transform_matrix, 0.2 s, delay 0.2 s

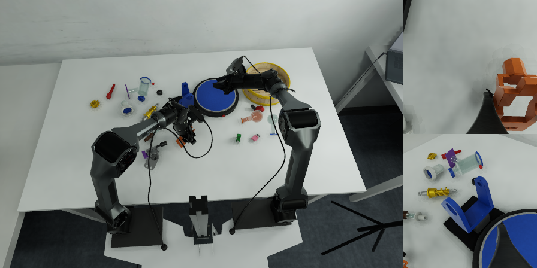R 491 -99 161, 38 81 -45, 83 -51 -22, 31. L 304 45 50, 6 -9 -99, -83 -56 0, 41. Camera -144 -4 924, 46 -1 -89, -6 -100 -1
right matrix: 0.403 0.834 0.376 0.491 0.293 -0.507 0.811 -0.099 0.867 -0.217 -0.449 0.161; gripper: 0.031
left matrix: 0.552 -0.832 0.065 0.304 -0.827 -0.555 -0.091 0.045 0.111 -0.004 -0.994 0.050; gripper: 0.041

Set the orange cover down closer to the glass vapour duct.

right matrix: 0.403 0.835 0.376 0.490 0.293 -0.507 0.811 -0.099 0.867 -0.217 -0.448 0.161; gripper: 0.032
left matrix: 0.551 -0.831 0.071 0.306 -0.826 -0.556 -0.093 0.044 0.117 -0.008 -0.993 0.055; gripper: 0.027
